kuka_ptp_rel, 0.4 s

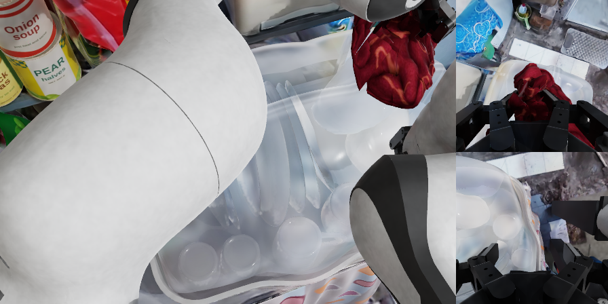R joints 1 -40 -1 -154 -1 113 45, 326 -232 304, -2 -1 -100, -100 -1 2, 85. L joints -19 26 -28 -78 7 116 -31, 551 -268 386, 12 -24 -96, -86 -51 2, 31. Camera 131 7 983, 40 -4 -92, -10 -99 0

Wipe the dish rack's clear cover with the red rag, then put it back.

L: PTP_REL {A1 1.11, A2 -0.45, A3 -0.40, A4 -0.75, A5 -1.63, A6 -0.38, A7 1.94}
L: GRIP(0.3)
